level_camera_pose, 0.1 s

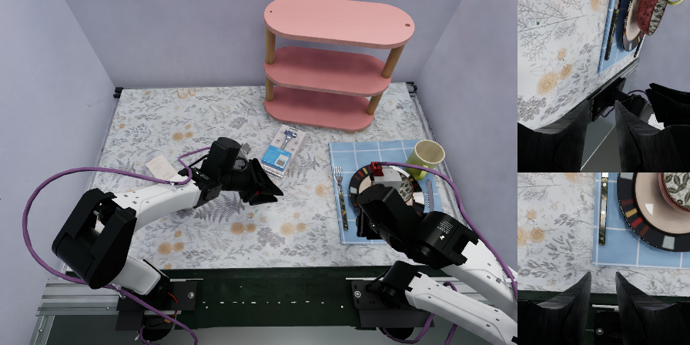R 245 705 280, -6 75 66, 100 4 4, 25. L 32 731 366, 80 56 23, 53 -83 17, 26. Camera 852, -2 86 51, 100 2 0
R561676320494575566600504504025 L508683342580556523553417517026

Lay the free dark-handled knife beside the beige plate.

R564676320500574568600499501026 L508683342580556523553417516026
